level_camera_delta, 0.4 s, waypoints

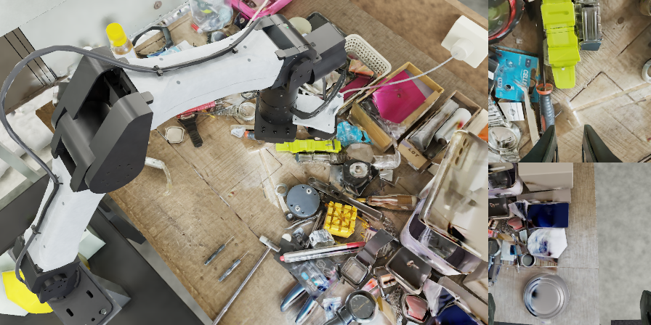R 300 446 -129, 31 89 33, 71 2 -71, 98. L 50 690 342, 1 100 1, -9 1 -100, 19. Camera 759, 0 92 38, 100 0 0

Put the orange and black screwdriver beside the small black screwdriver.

R500500500 L499510514499505503501
